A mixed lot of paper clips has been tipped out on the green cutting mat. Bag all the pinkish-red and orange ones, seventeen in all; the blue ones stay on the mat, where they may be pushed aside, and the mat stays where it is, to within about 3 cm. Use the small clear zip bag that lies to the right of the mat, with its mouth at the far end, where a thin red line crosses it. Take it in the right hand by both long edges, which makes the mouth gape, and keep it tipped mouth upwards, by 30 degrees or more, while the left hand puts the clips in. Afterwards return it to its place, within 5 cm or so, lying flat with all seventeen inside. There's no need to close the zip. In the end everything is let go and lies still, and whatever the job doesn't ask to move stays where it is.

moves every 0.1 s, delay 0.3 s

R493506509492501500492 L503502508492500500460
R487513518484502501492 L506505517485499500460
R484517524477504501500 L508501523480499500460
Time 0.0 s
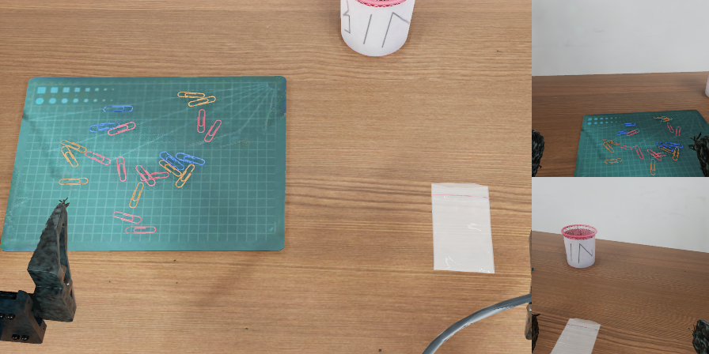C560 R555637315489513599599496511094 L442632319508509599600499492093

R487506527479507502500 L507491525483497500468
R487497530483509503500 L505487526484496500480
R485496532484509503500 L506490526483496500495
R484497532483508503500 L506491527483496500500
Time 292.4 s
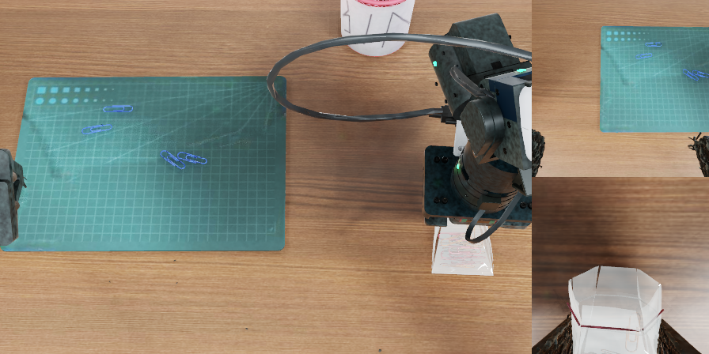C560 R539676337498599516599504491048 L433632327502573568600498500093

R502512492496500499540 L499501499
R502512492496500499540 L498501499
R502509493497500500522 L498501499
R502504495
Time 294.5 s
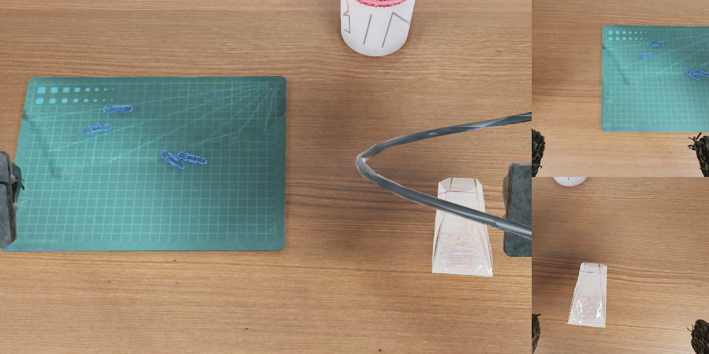C560 R553635322495572569600506501092 L432632326501573568600498500093

R498514496497496499500
R499512496498497500500
R499511496498498500500
R500511496
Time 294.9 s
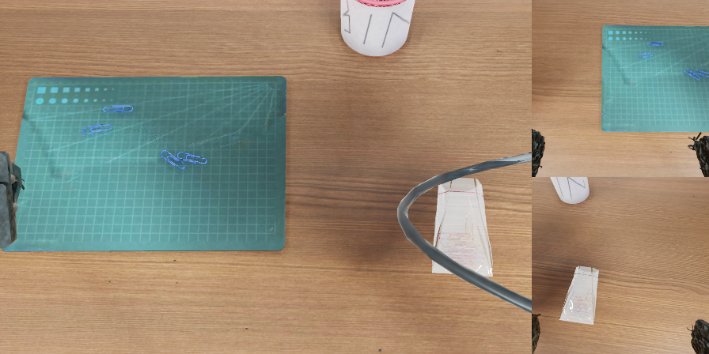C560 R556630317494565575600503506092 L432632326501573568600498500093

R500510497
R500510496
R500511496
R500510497
R500510497
R500511496
R500510496
R500510497
R500510497
R500510497
R500510496
R500510496
R499509497
R500507497
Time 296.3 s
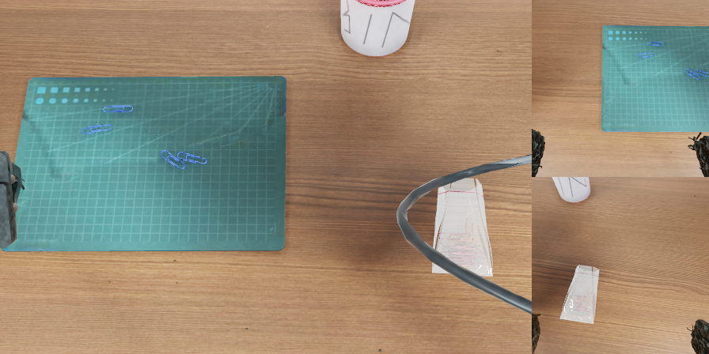C560 R555630317493566575600503506092 L432632326501573568600498500093

R500507497
R500507497
R500507497
R500507497
R500507497
R500507498
R500504498
hold
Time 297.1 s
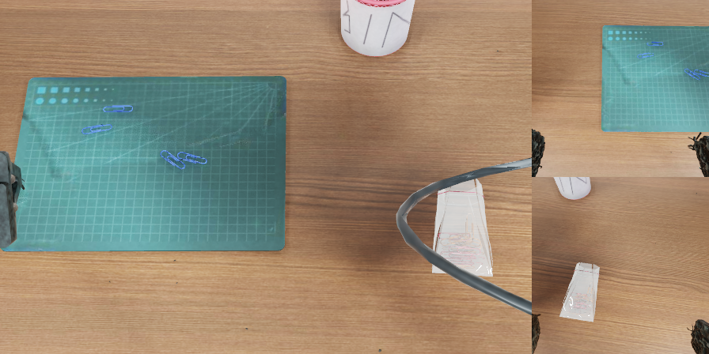C560 R555631317493566575600503507092 L432632326501573568600498500093

hold
hold
hold
hold
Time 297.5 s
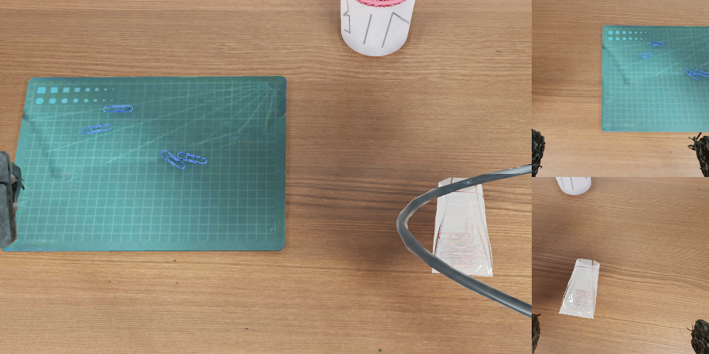C560 R555632316492567574600503507092 L432632327501573568600498500093

hold
hold
hold
hold
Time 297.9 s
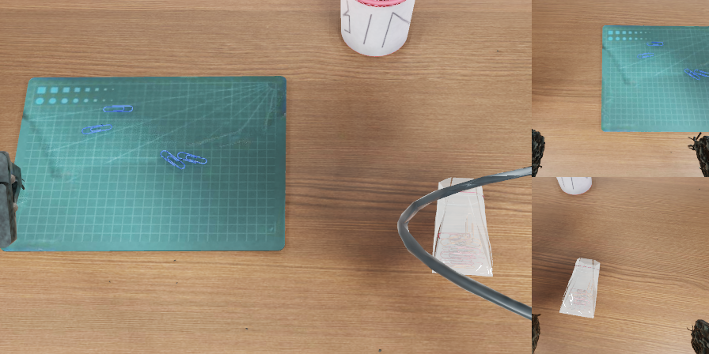C560 R555632316492567574600503507092 L432632327501573568600498500093

done
